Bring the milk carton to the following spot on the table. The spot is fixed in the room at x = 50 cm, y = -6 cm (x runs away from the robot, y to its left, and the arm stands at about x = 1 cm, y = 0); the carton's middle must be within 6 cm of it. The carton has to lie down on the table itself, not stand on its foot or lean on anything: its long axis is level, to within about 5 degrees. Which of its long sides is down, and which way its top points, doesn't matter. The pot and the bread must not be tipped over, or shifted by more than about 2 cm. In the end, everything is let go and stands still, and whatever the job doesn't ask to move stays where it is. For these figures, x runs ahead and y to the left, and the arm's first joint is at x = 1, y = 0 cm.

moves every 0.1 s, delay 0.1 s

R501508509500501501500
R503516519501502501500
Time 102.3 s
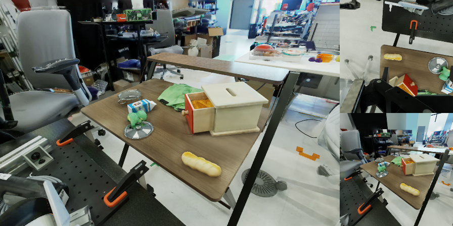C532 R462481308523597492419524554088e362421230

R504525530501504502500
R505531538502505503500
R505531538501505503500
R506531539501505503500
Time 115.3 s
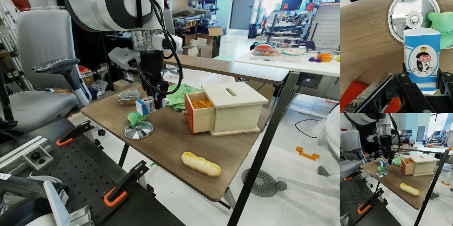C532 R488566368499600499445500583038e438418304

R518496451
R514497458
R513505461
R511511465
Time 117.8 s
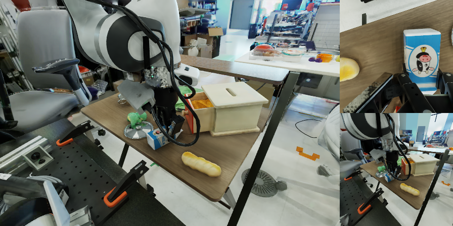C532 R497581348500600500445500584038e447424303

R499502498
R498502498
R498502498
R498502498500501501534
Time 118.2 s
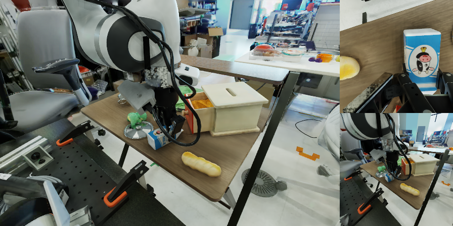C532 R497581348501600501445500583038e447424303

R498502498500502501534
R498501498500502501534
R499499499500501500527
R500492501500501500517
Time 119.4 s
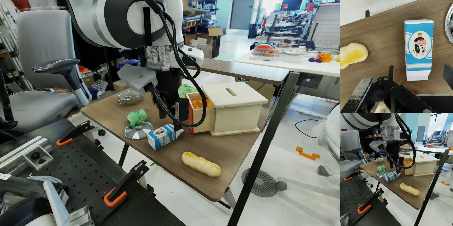C532 R499569349502600500446501584079e441418299

R488470495
R489480496
R490486496
R491489497
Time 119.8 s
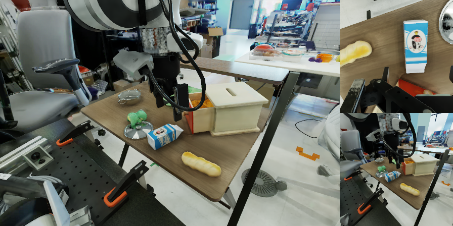C532 R499563348503600500446501584088e437414296

R491490498
R492490498
R492490498
R493490498
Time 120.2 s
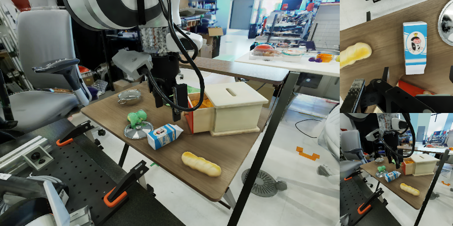C532 R498562348502600500446501584088e436413295

R495492498
R497495498
R499498499
hold
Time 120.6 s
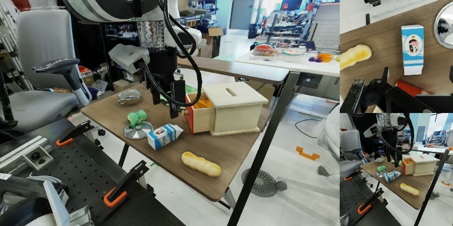C532 R496560348501600500446500584088e435412294

R501502501
R501502501
R501502501
R501502501
R501502501
R501502501
R501502501
R501502501
R501502501
R501502501
R502502502
R502501502
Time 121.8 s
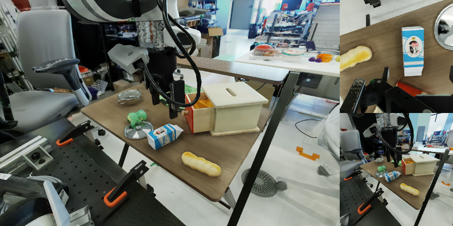C532 R496560347500600500446500584088e435412294

R502500502
R502500502
R502500502
R502500502
hold
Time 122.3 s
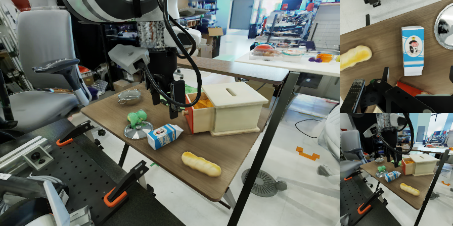C532 R496560348500600500446500584088e435412294

hold
hold
hold
hold
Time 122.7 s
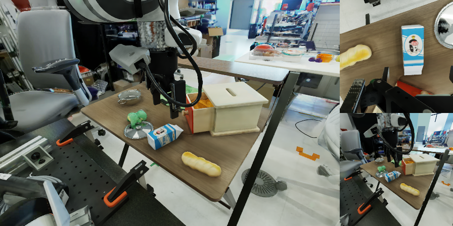C532 R497560348500600500446500584088e435412294

hold
hold
hold
hold
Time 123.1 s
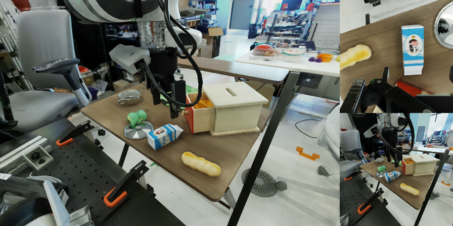C532 R497560348500600500446500584088e435412294

hold
hold
hold
hold
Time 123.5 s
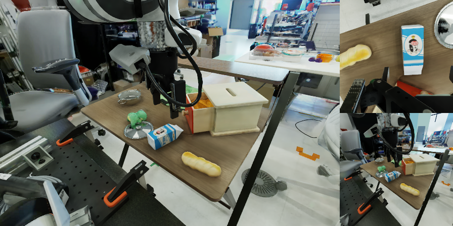C532 R497560348500600500446500584088e435412294

hold
hold
hold
hold
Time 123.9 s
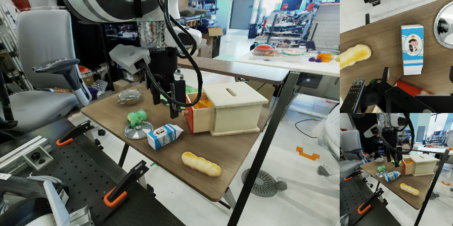C532 R497560348501600500446500584088e435412294

done
